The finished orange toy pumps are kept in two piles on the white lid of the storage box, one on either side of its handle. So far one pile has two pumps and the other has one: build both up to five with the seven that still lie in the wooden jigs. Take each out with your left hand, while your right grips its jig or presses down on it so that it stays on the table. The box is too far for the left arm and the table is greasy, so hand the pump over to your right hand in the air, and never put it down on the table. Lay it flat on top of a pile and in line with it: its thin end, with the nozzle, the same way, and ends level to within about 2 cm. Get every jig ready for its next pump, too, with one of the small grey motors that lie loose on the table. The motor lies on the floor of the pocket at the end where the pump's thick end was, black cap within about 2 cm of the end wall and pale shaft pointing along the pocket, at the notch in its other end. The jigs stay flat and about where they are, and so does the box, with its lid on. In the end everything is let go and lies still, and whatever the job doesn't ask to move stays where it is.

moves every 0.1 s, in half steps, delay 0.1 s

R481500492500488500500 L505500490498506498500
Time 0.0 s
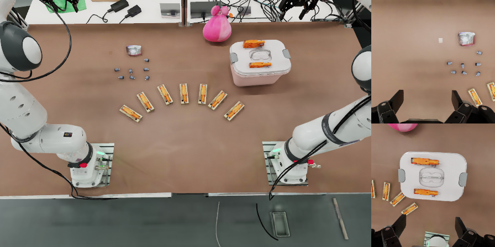C568 R618658437497599487600504509084e633593327 L362662456497600492600503502084e372602343

R459500483500474502500 L511500483498514498500
R409500461502442502500 L527500458496532494500
R368500442502416504500 L541498435495546490500
R337496423506398504486 L551496416493558485490
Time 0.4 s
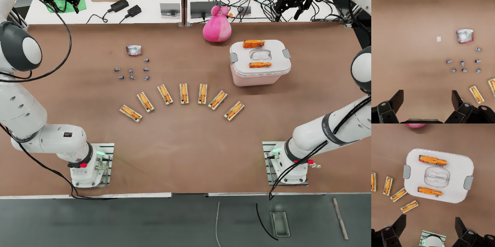C568 R607659434498599486595506531084e632593326 L364663454497600491600502491084e372601341

R328494414508388505486 L558492402493562483490
R336492413510388505486 L558490396495562482490
R346492418512388503500 L558492396495560482500
R355494425512390503500 L556494396495560482500
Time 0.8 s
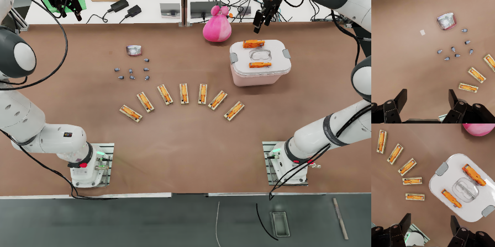C568 R578658422502599488562508578070e628592322 L372663443501599488592494461074e372597333

R359496431512392501500 L556496398498560480500
R359498433514392501500 L556498400498560480500
R356498437514392501500 L556498400500560478500
R352500438516392501500 L556496402500558478500
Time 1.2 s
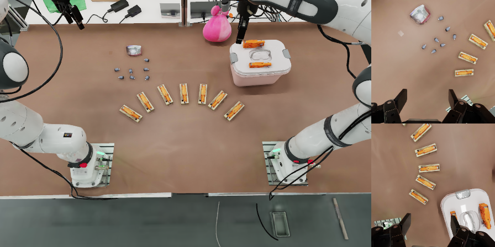C568 R553658410504600495510504599070e625592319 L379663431506599485575486435074e373594323

R350502442516392501500 L556496402502558478500
R344528448516392499500 L556496404502558478500
R341552450516392499500 L556496402504558476500
R335596453516392499500 L556498402504558474500
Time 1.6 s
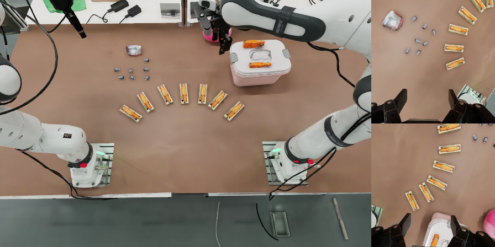C568 R529660398502600505456497590070e621593319 L387663420511598483551480416074e373593313

R335630453516392499500 L554498402506558474500
R335652451516392497500 L552520402506558474500
R338656447516390497500 L552540404508556473500
R336650445518390497500 L553584406510556471500
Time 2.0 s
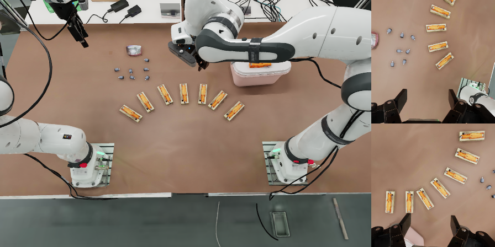C568 R503681388497599513415491551070e612597325 L395665408517597480521477405074e372593304

R332642445518392499500 L553620410512554471500
R330638443518392499500 L553644408512554469500
R326636444518392499500 L553652406512554469500
R320634446518392499500 L551648408514552469500
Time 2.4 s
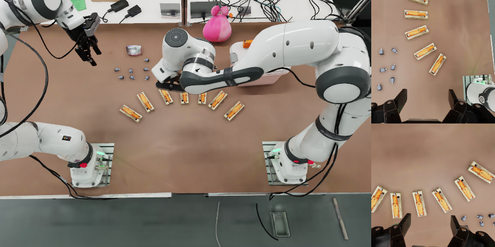C568 R479704377489598518401490496070e598605334 L402685397523595478490479403074e370593297

R314636445520394500500 L551640410515552467500
R310638447520394500500 L551634410517552467500
R308638445520396500500 L553630412517550467500
R323638452518406499500 L548630419516546469500
